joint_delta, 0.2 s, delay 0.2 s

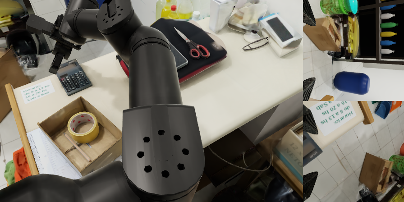R joints -95 -27 115 -52 -72 25 26, 712 -187 63, 48 34 -81, 78 -60 21, 75. L joints -2 11 2 -119 10 42 -6, 594 234 95, 95 -15 -27, -15 -99 0, 95. Camera -89 -157 723, 53 -31 -79, -51 -86 0

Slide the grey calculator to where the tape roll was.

R516510502521501486501499
